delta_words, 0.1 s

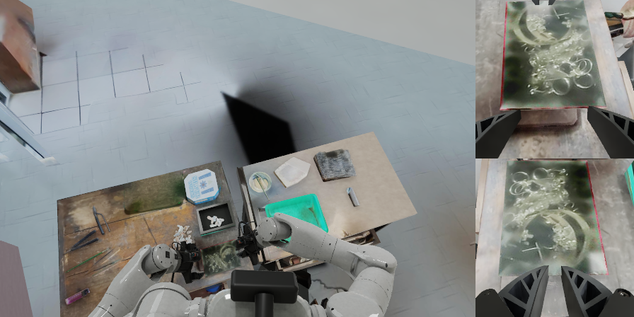R 32 1225 256, -49 87 -12, -23 0 97, 13. L -125 1226 209, 48 87 11, 23 0 -97, 79. Camera 1241, 2 88 48, 100 -2 0

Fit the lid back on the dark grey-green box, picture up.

R left 5 near 1 tipaway 0 close 1 L right 7 up 1 away 1 tipaway 0 close 1
